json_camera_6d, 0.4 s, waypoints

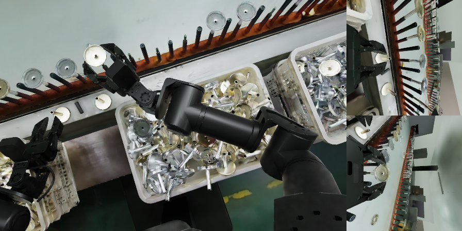R -243 -186 632, -73 -61 30, 66 -75 8, 64. L -442 14 757, -12 -74 67, 99 -15 1, 28. Camera 827, -1 -12 -99
{"right": {"position": [-0.243, -0.186, 0.632], "rotation": [-0.173, -0.260, -0.950, 0.661, -0.745, 0.083], "gripper": 0.064}, "left": {"position": [-0.442, 0.014, 0.757], "rotation": [-0.091, -0.660, -0.745, 0.989, -0.149, 0.012], "gripper": 0.028}}

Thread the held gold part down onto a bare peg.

{"right": {"position": [-0.247, -0.188, 0.641], "rotation": [-0.230, -0.305, -0.924, 0.666, -0.742, 0.080], "gripper": 0.050}, "left": {"position": [-0.441, 0.009, 0.761], "rotation": [-0.091, -0.660, -0.745, 0.989, -0.147, 0.010], "gripper": 0.028}}
